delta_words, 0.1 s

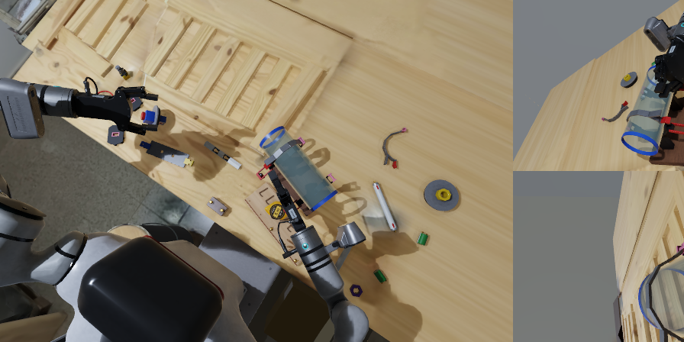R -21 599 107, -44 6 90, 5 100 -5, 12. L -274 489 230, 92 38 -1, -28 65 -70, 63. Camera 763, -10 97 20, 99 10 0

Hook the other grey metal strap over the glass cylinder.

R right 9 up 9 near 12 tipnear 2 tipright 5 L right 12 down 10 near 5 tipaway 2 cw 2 tipright 1 open 1
